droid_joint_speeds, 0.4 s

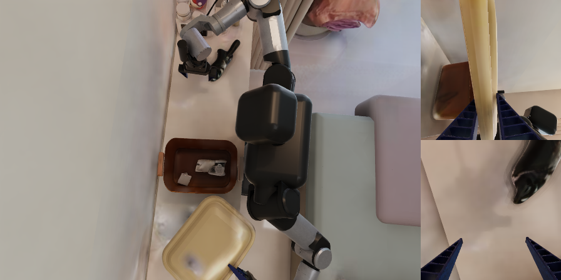R joints -80 -94 71 -116 -100 76 43, 320 -307 103, 1 -2 -100, -100 2 -1, 103. L joints 44 32 63 -80 155 105 92, 94 459 236, 84 -53 7, -6 4 100, 27. Camera 200 178 1227, 2 -17 -98, -99 -13 0

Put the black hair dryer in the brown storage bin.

[0.35, -0.64, 0.26, -0.28, 0.28, -0.24, 0.35, 0.00, 0.00, 0.00, 0.00, 0.00, 0.00, 0.00, 0.00, 1.00]
